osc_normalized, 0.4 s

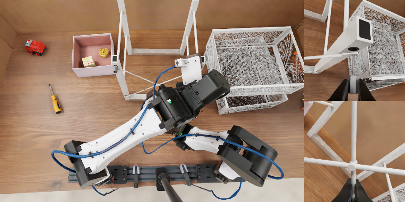R 335 -5 178, 99 14 -8, 16 -69 71, 4. L 285 -116 344, 70 -38 -61, -4 -87 50, 12. Camera 19 47 893, 33 -1 -94, -2 -100 0

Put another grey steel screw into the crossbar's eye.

[0.000, 0.000, 0.000, 0.000, 0.000, 0.000, 1.00, 0.024, -0.004, 0.000, 0.000, 0.000, 0.000, 1.00]
